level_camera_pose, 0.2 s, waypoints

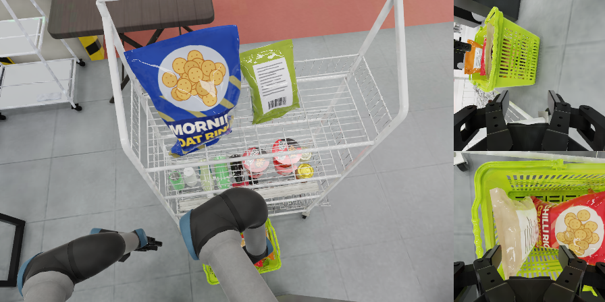R -26 1401 146, 7 100 1, 98 -7 19, 73. L -329 1452 176, 84 53 -7, -53 81 -23, 50. Camera 1651, 0 91 42, 100 -1 0
R493850287507600501598493519073 L418863294584553493447581477050

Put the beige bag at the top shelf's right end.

R491850287505600501598495519073
